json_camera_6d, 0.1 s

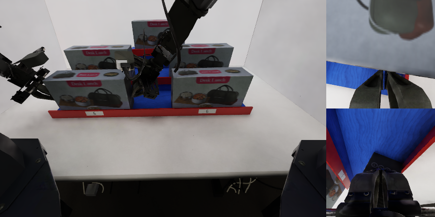R -103 -49 482, -56 54 63, 22 83 -52, 0. L -361 -35 478, 56 52 64, 15 70 -70, 0. Camera 317, -1 -80 -60
{"right": {"position": [-0.103, -0.049, 0.482], "rotation": [0.800, 0.153, 0.580, 0.216, 0.829, -0.517], "gripper": 0.000}, "left": {"position": [-0.361, -0.035, 0.478], "rotation": [0.814, -0.489, -0.314, 0.148, 0.697, -0.701], "gripper": 0.000}}

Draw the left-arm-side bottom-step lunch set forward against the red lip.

{"right": {"position": [-0.102, -0.039, 0.479], "rotation": [0.798, 0.134, 0.588, 0.246, 0.817, -0.521], "gripper": 0.000}, "left": {"position": [-0.359, -0.032, 0.474], "rotation": [0.813, -0.493, -0.311, 0.147, 0.690, -0.709], "gripper": 0.000}}
